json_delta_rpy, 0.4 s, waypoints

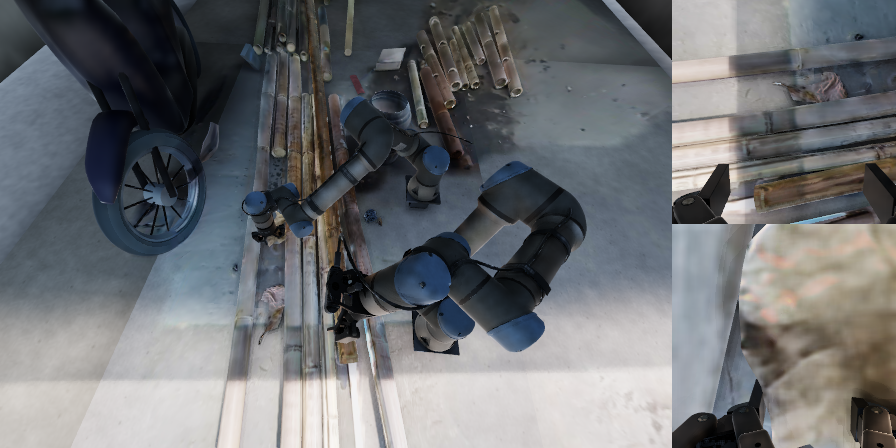R 687 10 90, 0 -1 -100, -92 -39 0, 53. L 375 388 526, 48 -1 -88, 1 -100 1, 88. Camera 355 541 1191, 4 -50 -86, -100 -9 0

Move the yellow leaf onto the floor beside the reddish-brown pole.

{"right": {"position": {"x": -67.6, "y": -8.9, "z": 112.3}, "rotation": {"roll": 0.1, "pitch": -0.2, "yaw": 0.1}, "grip": 0.16}}
